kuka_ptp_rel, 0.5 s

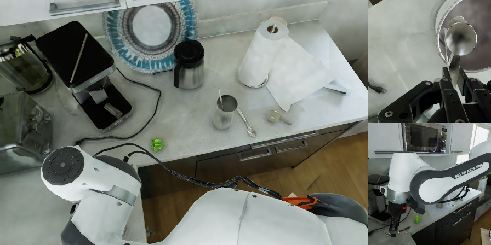R joints 13 11 17 -98 -2 123 -4, 589 342 208, 16 16 -97, -58 81 4, 15. Camera 305 210 930, 35 -29 -89, -65 -76 -1

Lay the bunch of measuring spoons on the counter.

PTP_REL {A1 -2.86, A2 0.41, A3 -2.71, A4 -0.43, A5 -1.65, A6 0.78, A7 -3.83}
GRIP(0.2)
